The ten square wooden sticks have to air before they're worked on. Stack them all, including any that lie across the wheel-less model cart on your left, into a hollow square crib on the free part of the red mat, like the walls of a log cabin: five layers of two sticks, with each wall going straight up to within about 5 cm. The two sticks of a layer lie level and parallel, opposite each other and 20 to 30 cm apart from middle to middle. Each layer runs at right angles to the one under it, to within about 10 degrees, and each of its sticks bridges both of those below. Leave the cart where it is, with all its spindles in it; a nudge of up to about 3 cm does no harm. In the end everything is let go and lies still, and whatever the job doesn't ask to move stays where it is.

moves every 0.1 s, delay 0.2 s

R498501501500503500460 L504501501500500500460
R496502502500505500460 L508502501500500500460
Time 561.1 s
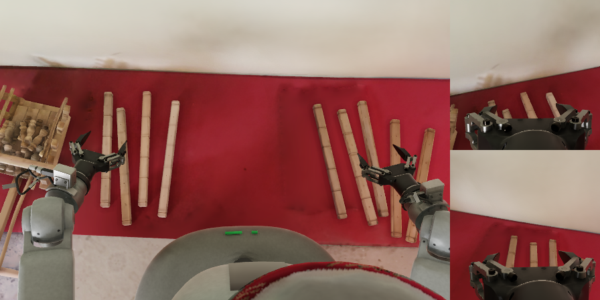C574 R598758324480559578597499525097e581707181 L424754332519559579597504474097e423699183

R492504503500507501460e494498494 L513506501500500500460
R492505503500509501478e495497493 L515509502500499500479
R490511502499512500490 L517514502500498499490
R489513503500515500500 L518518502
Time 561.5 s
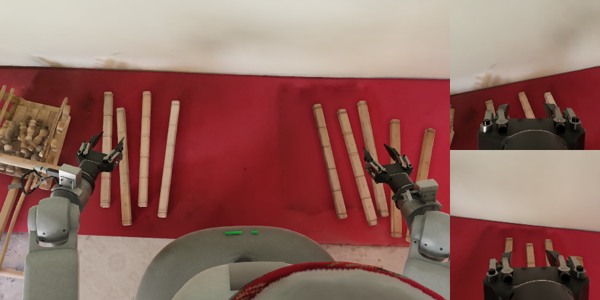C574 R598759325487559580599499516052e577707180 L427756332518559579597504475052e425700183

R485515504500517502500e468503499 L518525502499497499500e509505504
R486517504500518502500e472502501 L518528502499496499500
R485524503500517501500 L519528501494497499500
R484528504500517502500 L516528501490497501500
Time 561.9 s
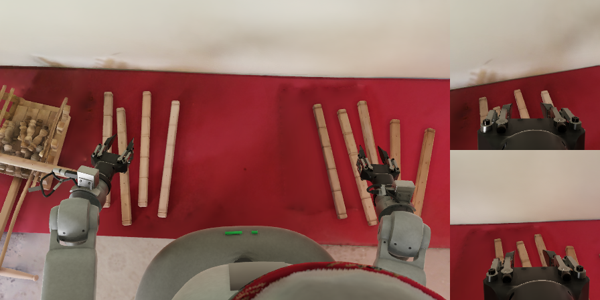C574 R596765327510559580599498490046e566708180 L434764333515559580598503479046e430703185

R482532504493511503500e502508516 L513520504490497502500
R483532505486505504500e506511526 L514520501489497501500e495506518
R489525506484499504500 L511518501488498501500e491505521
R491521505484496504500 L511518502488499501500
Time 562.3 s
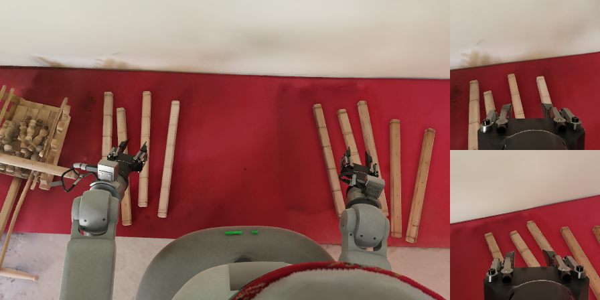C574 R591777328521567571596499472046e567710186 L440775333510571570599502484046e429705191

R494518504484492503500e630487542 L511517503489498500500
R497521501482486499500e643471558 L510519500488499502500
R501523498481483498500e623460568 L509521498487499503500
R506523496481483496500e597454572 L512520499488499502500
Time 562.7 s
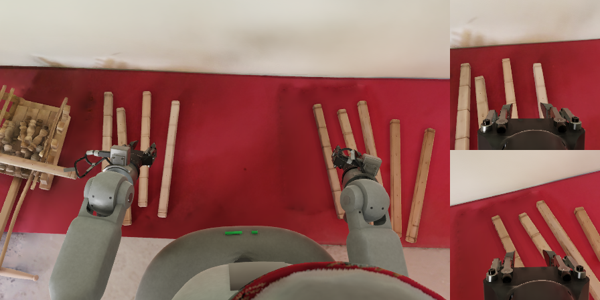C574 R585783331510581558597504478046e592708201 L444781334507581558599500488046e415702205

R511519498485484494500 L511519499488499501500
R502517498488485497500 L510517500488499501500e481485550
R502512496492491498500e527470538 L503510501493499502500e486487534
R505509497495493497500e516479526 L503508501496500502500
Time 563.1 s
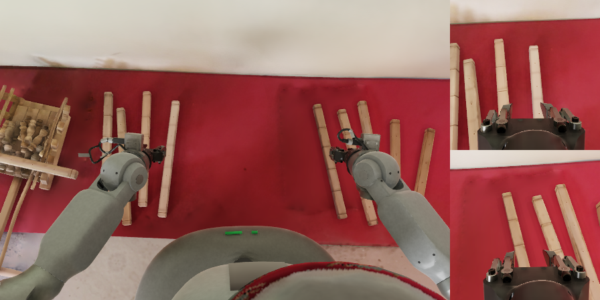C574 R583790332499591541600502500046e623695223 L449789334505590542600499491046e402696224

R500509496496492498500 L506511499495500501500
R499508499497493499500 L510509501495499500500e501497522
R500505500498496499500 L506506501496499500500e496493520
R501503499498497499500e508487515 L503504500
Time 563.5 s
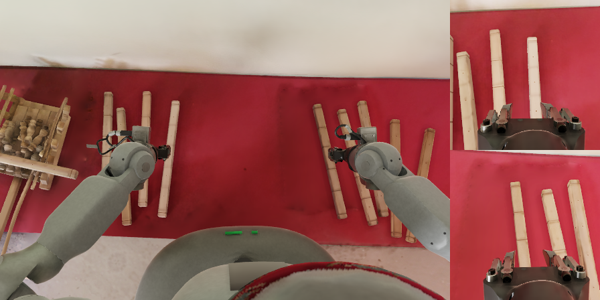C574 R583793332497593536600500509046e629687233 L452792334504593537600499492046e401694233

R499503499499497500500e508485516 L502504500
R501503500500496499500 L506504500499500500500e497494513
R501504497499496499500 L508503501e496492517
R499502499499497499500 L504502502499500501500
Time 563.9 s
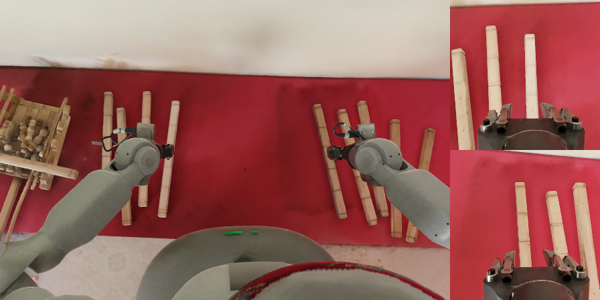C574 R582793333495594535599500514046e631684238 L454793334504594535600499492046e401693238

Re504490511 L501503499
Re504491510 L502501499e499498505
R504502498 Le498497504
R502502498
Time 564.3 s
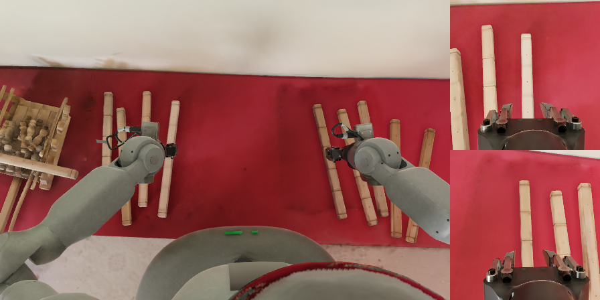C574 R582793333495594534599500516046e632682241 L456794334503594534600499492046e400691242

hold
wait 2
R500506497 L500506498
R498511494 L502511495
R497520492 L503520494e501497509
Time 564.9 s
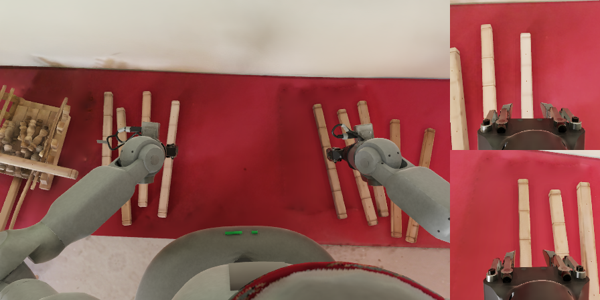C574 R582794333495594534599499516046e632681242 L455794335503594534600500492046e400691243

R495526493499498501500e496500512 L505527494e503498513
R497528495e495499515 L500527496
R501526497 L498526498
R500523497 L501521500
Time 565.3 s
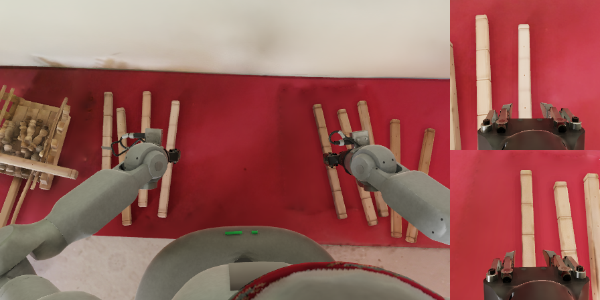C574 R581803331494594534599500517046e630683243 L456803333503594534600500492046e401691245

R499518499 L500518500e505500511
R499512500 L501512501e502497512
R499509499e498498509 L500508500
R498504499500500500460e499496508 L501504500499500500460
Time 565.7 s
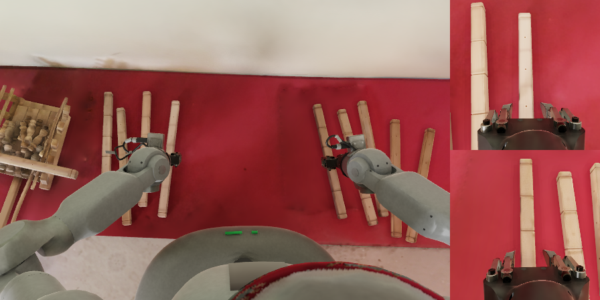C574 R582810330494594533598500518046e628684246 L456810333503594534600500492046e403692248

R499502499500500499460 L502502500500500500460
R500501499500500500465 L502500500500500499466
R499500500500500500482 L502500500500500499480
R499500500500500500481 L502500500500500500480
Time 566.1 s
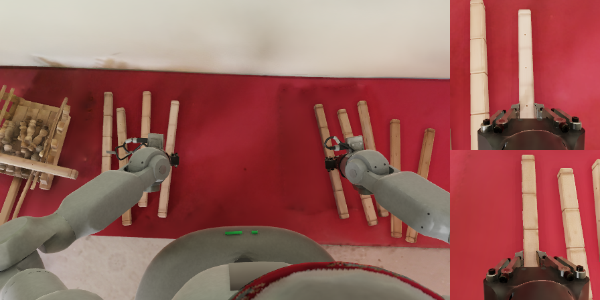C574 R582811330495594533598499517020e627684248 L456811333503594534600500493022e404691249

R499500500500500500481 L501500500500500500480
R499495500 L502496500
R499491500 L502491500
R499482500 L500482500
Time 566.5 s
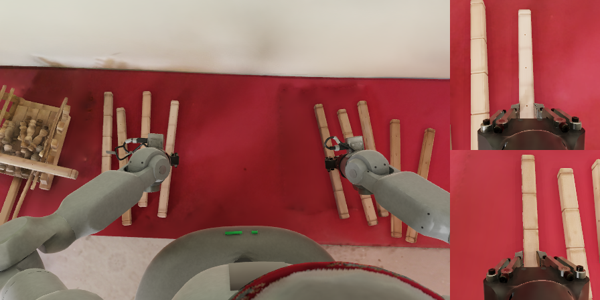C574 R581811330495594533598499517020e628683248 L456811333503594534600500493022e403691249

R501476502 L499476501e487486504
R500469504e514480503 L500470502e485483505
R501466503e515477504 L502467503
R501479502 L502479502
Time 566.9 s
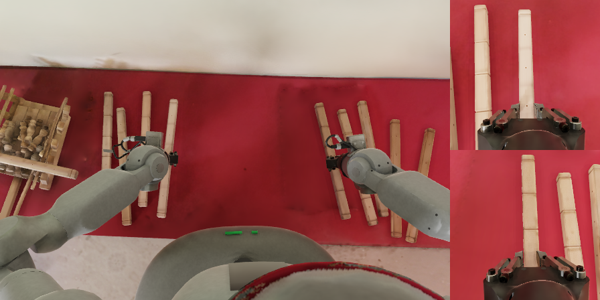C574 R581803330495594533599500517020e631680247 L455803332503594533600500493022e400688249

R501494499 L503492502
hold
hold
hold
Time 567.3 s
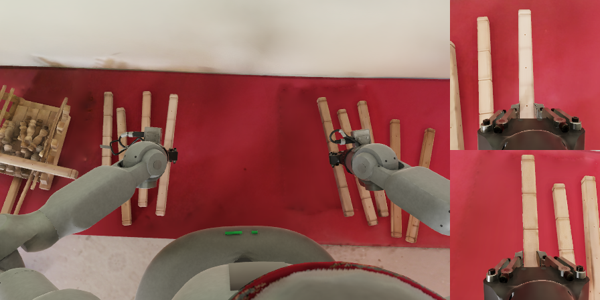C574 R581798330495594534599499517020e633676248 L456798332503594534600499492022e397685250

hold
R493499500 L507499501
R486499499 L515499501
R473500499500502501490 L530499501
R466501500500504501490 L537499501500499499490
R473500501501503501490e490505512 L526499501e511504513
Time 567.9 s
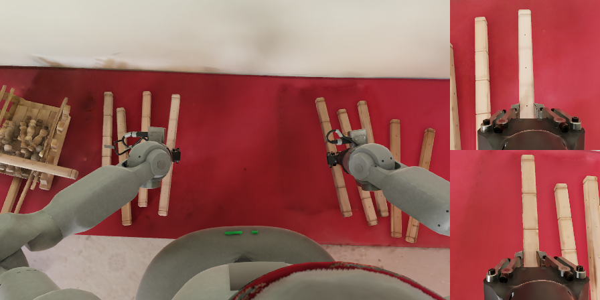C574 R579798330496594533599498516020e632677249 L459798332502594534600500493022e399686250

R472500501501503501490e489505513 L525500501e511503515
R472503500500505500490 L527502502501499501490
R462505498500505501490 L539504500500498500490
R463507500500505501490 L539507499
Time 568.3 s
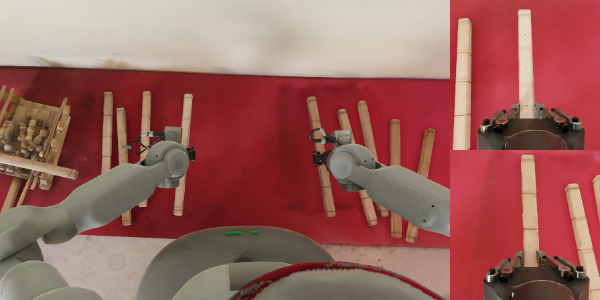C574 R567798330498594534600499509020e627681253 L472797333502594534600500495022e406690255

R466510501500506501490 L533510501
R470510501500505501490 L528511501500499500490
R480506500 L517506501
R488508501501502501490 L509510501
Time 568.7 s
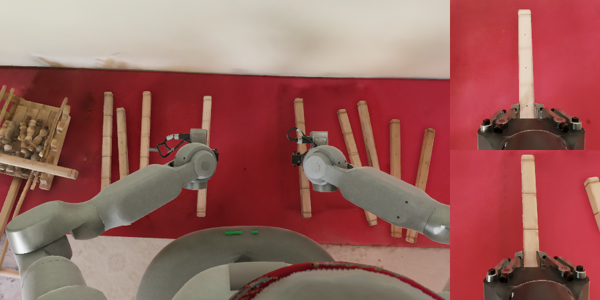C574 R556801330500594534600499502020e620687256 L486800332502594533600499496022e415696258

R493512502 L507514501e511502507
R492513500500501500490 L509514500e512502508
R492510500 L508511501
R494508500500501500490 L505508501
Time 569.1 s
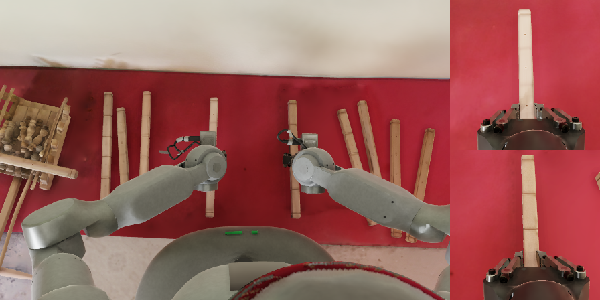C574 R551805330500594534600500500020e615691257 L491805332502594534600499497022e420698259

R496508500 L503507500
R498507501 L501507501
R499507501 L501508500
R499508500 L501508500
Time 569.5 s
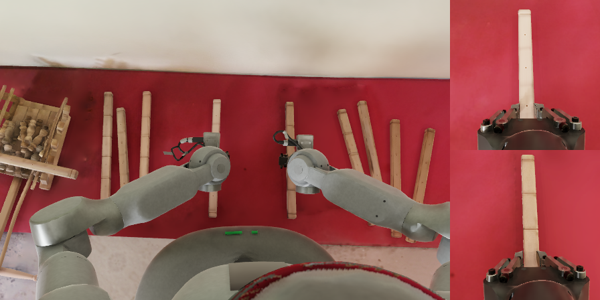C574 R549808330501594534600500499020e612693257 L492807332502594534600499497022e423698260

R499507500 L501508499
R499504500 L501505500
L501502499
hold
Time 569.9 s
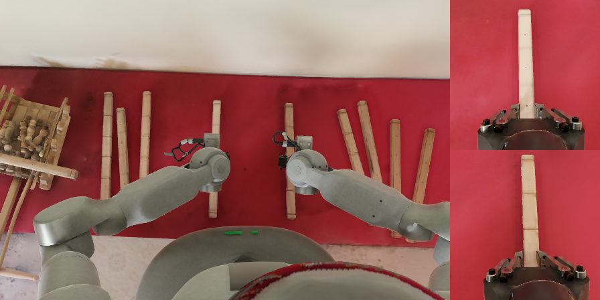C574 R549810330501594534600500499020e611693257 L492810332502594534600499497022e424699260

hold
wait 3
R500500500500500500527 L501500500500499500525
R500500500500500500527 L501500500500499500525
R500500500500500500523 L501500500500500500522
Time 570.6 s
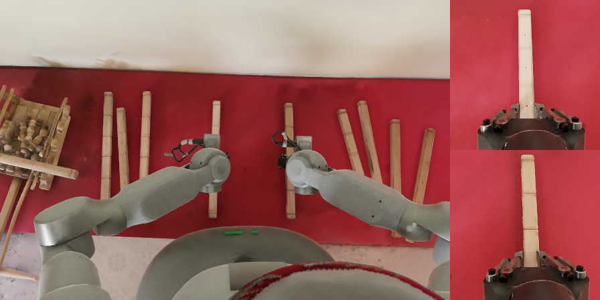C574 R549811330501594534600500499021e611694257 L492810332501594534600500497023e424699260

R500500500500500500507 L499501500500500500507
hold
hold
hold
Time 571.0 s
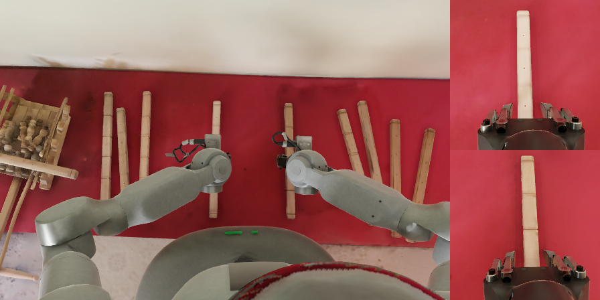C574 R549811330501594534600500499045e611694257 L492810332502594534600499497046e424699260

hold
R500493500 L499492500
R500485500 L499484500
R508475500 L493474502
R515468501 L486468503
R526472501500498500500 L475472506501499500500
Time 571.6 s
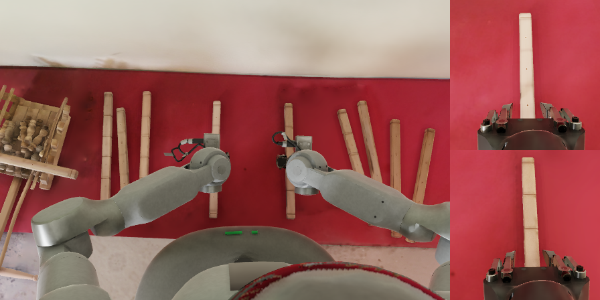C574 R549806330500594534600500499045e614691256 L491806331501594533600500497046e420698260

R531479500500496500500 L472479505
R537483500500496499500 L469483504
R524489500 L481489504
R524492500501497500500 L481491504500499499500
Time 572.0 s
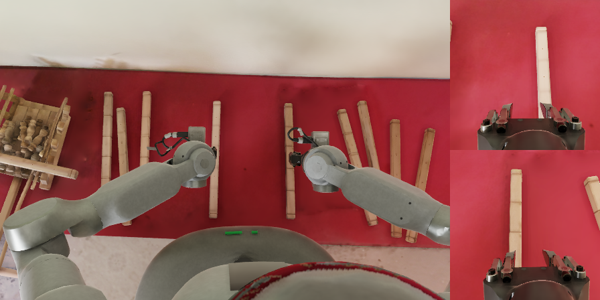C574 R560797329499594533600500504045e623685254 L479797334500594534600500498046e411693258

R528492499500496500500 L475492503
R542492499500496498500 L462491506500498500500
R529494500 L476494504
R529496497500497499500 L479495503
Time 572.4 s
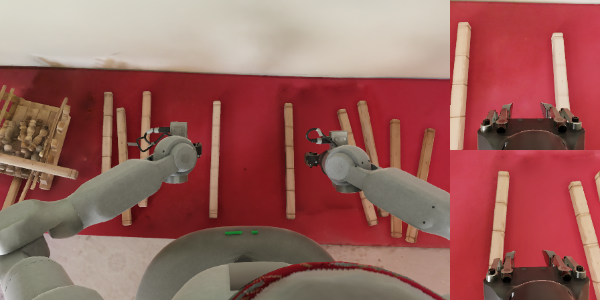C574 R568794329497594534600500508045e630679251 L470794335500594534600500499046e405689257

R530496497500496500500e517477496 L473496503e483482500
R541496499500496499500e518474495 L460495505500498501500e480479499
R531498499500497499500 L473496504
R531500497499498499500 L477499502
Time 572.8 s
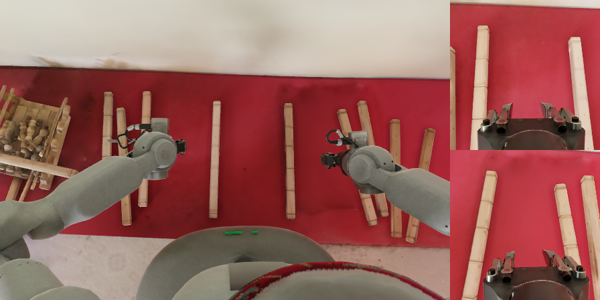C574 R581792328494594535599501514045e636671248 L456792338500594534600500501046e398683255

R529499497499497499500 L475500502
R534499499500498498500 L468500504
R527500499500498499500 L475500504500499500500
R517500499 L486499503
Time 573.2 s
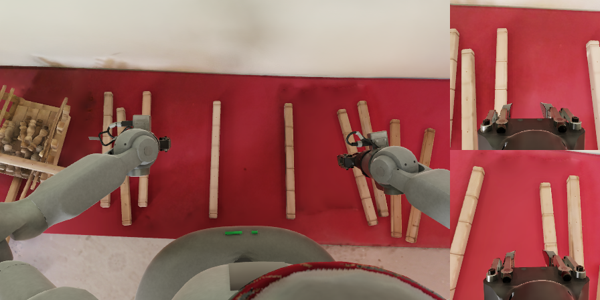C574 R592792327494594534598500518045e640666246 L446792338500594534600500501046e394678254

R515500500 L488499502e495490504
R512500499e503490503 L490500502e495490505
R514500500e503490504 L487501501
R512501498 L490501500
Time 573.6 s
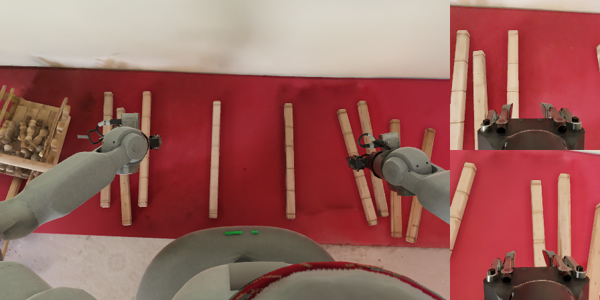C574 R597792327493594534598500519045e642663244 L442792340500594534600499502046e391675254

R511502498 L491500501
R510501500500499500500 L492500501
R510500501 L491501501
R510500500 L492501501
